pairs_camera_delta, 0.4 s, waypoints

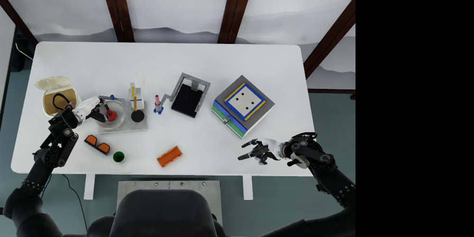R 224 122 1034, -95 3 30, 28 -29 91, 90, tips -54 103 180, -55 208 187, -61 125 142, -81 131 131, -100 135 121. L -269 -23 1158, 76 15 63, -22 -86 46, 13, tips 44 115 193, 51 158 205, 49 121 147, 71 121 140, 92 120 134. Camera 1165, 1 -36 -93

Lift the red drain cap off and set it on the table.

L: position x=-2 y=-13 z=-21 rotation rx=+0.4 ry=-0.2 rz=-0.2 grip=-13 thumb thumb_x=+0 thumb_y=+0 thumb_z=+0 index index_x=+0 index_y=+0 index_z=+0
